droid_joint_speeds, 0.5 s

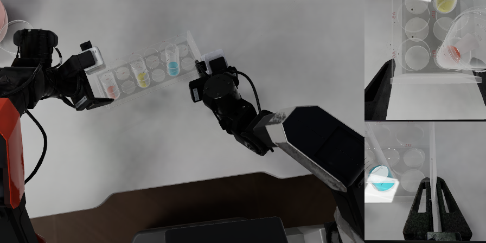R joints 40 121 -49 -47 -22 12, 420 -58 49, 87 23 -44, 26 -97 0, 5. L joints -8 122 -83 30 -40 59, 396 166 62, 16 -67 -72, -97 -25 2, 79. Camera 57 34 937, 25 -4 -97, -14 -99 0

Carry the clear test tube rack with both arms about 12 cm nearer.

[0.01, -0.21, -0.21, 0.42, -0.02, -0.01, 1.00, 0.00, -0.05, -0.36, 0.41, 0.00, 0.01, 0.35]
